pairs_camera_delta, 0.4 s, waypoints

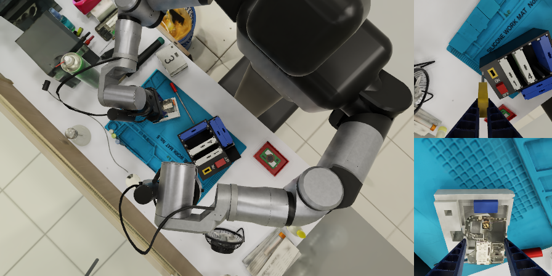R -170 -121 1027, 20 2 98, -28 -96 8, 47. L -47 131 779, 0 8 100, 1 -100 8, 11. Camera 1051, 0 -8 -100

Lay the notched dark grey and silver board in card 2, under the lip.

R: position x=-5 y=+2 z=+8 rotation rx=-0.7 ry=-2.9 rz=+0.2 grip=-14 | L: position x=+0 y=+0 z=+0 rotation rx=-0.1 ry=+0.0 rz=+0.0 grip=-11
